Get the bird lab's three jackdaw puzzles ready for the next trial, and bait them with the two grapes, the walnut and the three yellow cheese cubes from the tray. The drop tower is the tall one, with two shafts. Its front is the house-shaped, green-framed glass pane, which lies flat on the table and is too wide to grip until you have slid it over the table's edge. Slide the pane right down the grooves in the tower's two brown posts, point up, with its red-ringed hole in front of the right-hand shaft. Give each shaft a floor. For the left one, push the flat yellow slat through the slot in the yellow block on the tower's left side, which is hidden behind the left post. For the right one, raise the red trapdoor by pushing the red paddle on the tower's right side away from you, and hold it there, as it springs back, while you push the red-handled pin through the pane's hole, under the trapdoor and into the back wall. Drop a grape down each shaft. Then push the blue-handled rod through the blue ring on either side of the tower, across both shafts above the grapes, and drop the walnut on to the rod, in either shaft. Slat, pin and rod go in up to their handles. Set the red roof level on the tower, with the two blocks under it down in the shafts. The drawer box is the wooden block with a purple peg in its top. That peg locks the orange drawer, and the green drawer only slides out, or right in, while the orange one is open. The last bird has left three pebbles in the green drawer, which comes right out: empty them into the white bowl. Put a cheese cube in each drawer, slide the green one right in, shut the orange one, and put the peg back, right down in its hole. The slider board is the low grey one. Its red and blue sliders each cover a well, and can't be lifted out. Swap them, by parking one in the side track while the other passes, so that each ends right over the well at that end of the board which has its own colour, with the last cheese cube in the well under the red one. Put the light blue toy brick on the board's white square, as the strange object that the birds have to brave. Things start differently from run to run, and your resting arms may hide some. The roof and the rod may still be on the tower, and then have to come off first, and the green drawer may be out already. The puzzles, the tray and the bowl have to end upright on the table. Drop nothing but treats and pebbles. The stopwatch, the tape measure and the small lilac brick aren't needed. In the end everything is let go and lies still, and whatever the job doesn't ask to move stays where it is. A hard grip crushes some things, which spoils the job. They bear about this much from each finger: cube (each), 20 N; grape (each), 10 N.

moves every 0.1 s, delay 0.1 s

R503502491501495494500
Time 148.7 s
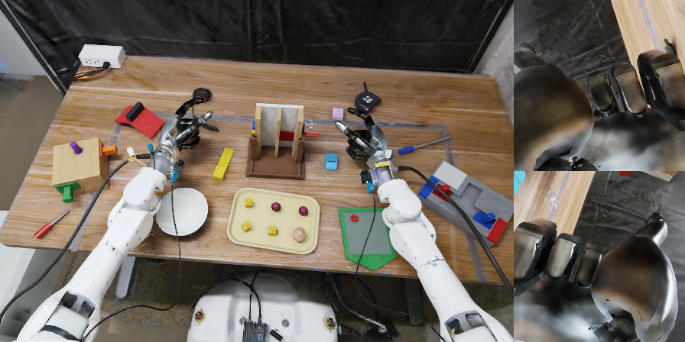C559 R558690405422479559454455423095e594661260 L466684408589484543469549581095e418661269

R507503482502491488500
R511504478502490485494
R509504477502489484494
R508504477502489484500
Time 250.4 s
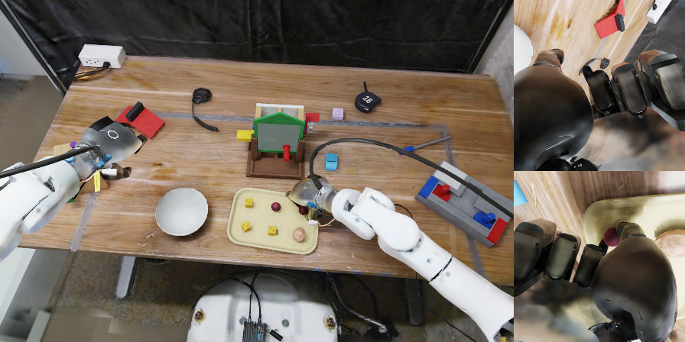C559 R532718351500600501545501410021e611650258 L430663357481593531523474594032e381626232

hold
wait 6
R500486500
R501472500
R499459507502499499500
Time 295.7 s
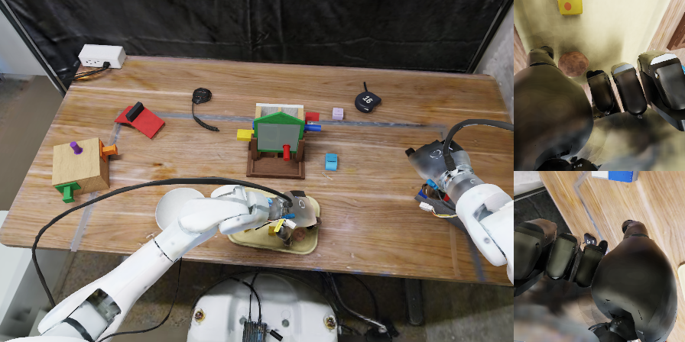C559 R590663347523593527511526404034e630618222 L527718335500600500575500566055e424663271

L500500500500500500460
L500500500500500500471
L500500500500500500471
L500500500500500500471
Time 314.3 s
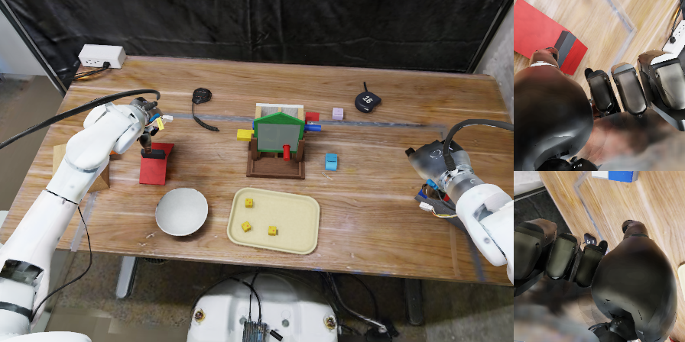C559 R590663347523593527511526404035e630618222 L427692390458591502505500600044e401645277

L508504499500501511500
L506507499499501504500
L500508499499500503500
L498508500
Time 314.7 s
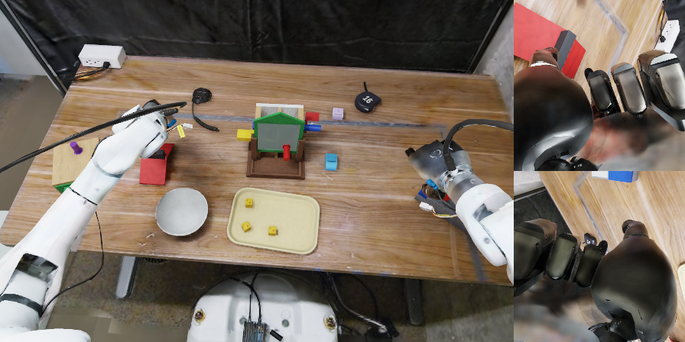C559 R590663347523593527511526404035e630618222 L430693390446584503506500600044e404646280

L498509499500500502500
L498509499500500503500
L499507498
L500505498e497497501
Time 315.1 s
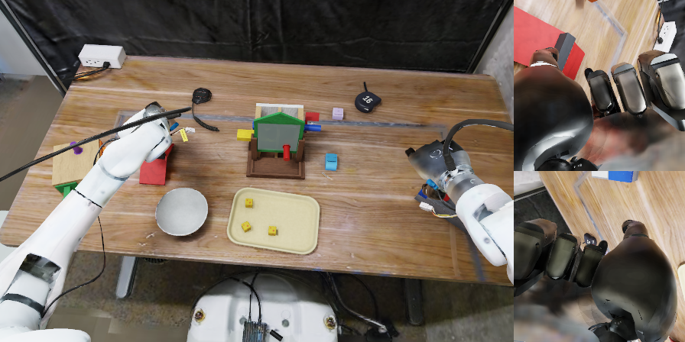C559 R590663347523593527511526404035e630618222 L429696391442582504506500600044e405646280

L499502499
hold
hold
hold
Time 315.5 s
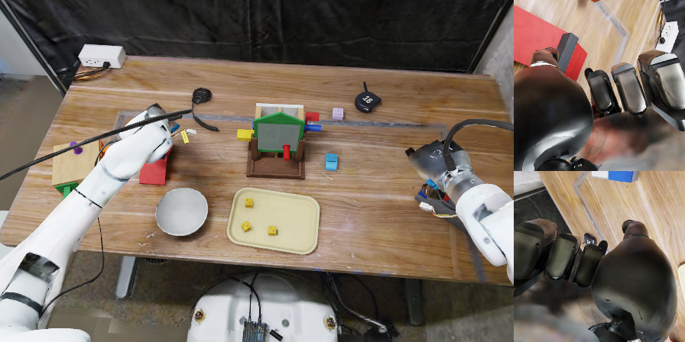C559 R590663347523593527511526404035e630618222 L429697390442582503506500600044e404646280

hold
L497508500
L496515500
L495517498
L496516497
L497513498
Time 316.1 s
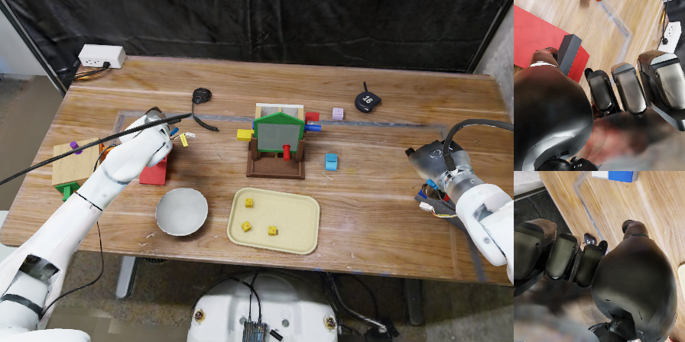C559 R590663347523593527511526404035e630618222 L428701391442582504506500600044e404646279

L497512498
L498511498
L499510498
L499510498
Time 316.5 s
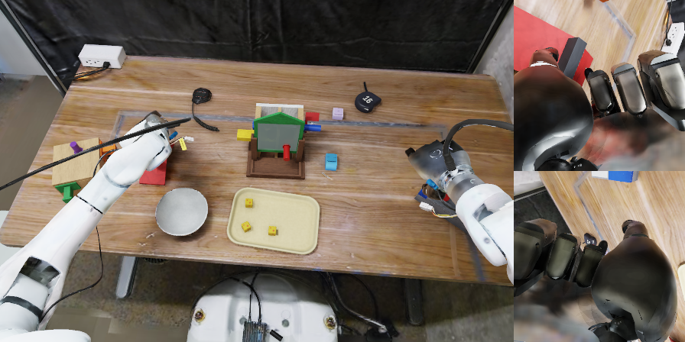C559 R590663347523593527511526404035e630618222 L427704391442582504506500600044e404647279

L499510498
L499507498
L500504499499501500460
L500502499500501500460
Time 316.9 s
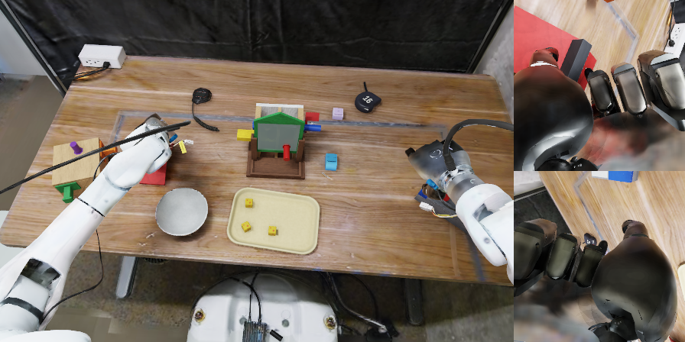C559 R590663347523593527511526404035e630618222 L426707390442582504506500600031e404647278

L500501499500500500486
L500501499500500500490
L500501499500500500490
L500501499500500500490
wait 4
L500487499
L500472499
